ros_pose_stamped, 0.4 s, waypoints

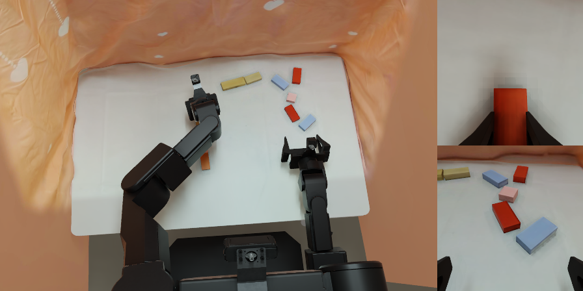R 437 -228 55, 93 0 -37, 0 -100 1, 99. L 601 91 26, 55 13 -82, 23 -97 0, 26. Camera 79 51 1198, 30 -1 -95, -7 -100 -1
right_pose: {position: {x: 0.4372, y: -0.2284, z: 0.0555}, orientation: {x: 0.828, y: 0.004, z: 0.560, w: 0.003}}
right_gripper: {position: 0.0991}
left_pose: {position: {x: 0.6006, y: 0.0914, z: 0.0263}, orientation: {x: -0.949, y: -0.109, z: -0.294, w: 0.035}}
left_gripper: {position: 0.0256}

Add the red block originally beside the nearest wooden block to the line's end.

right_pose: {position: {x: 0.4365, y: -0.2291, z: 0.0535}, orientation: {x: 0.828, y: 0.004, z: 0.560, w: 0.003}}
left_pose: {position: {x: 0.5932, y: 0.0991, z: 0.0264}, orientation: {x: -0.953, y: -0.033, z: -0.302, w: 0.017}}
left_gripper: {position: 0.0157}
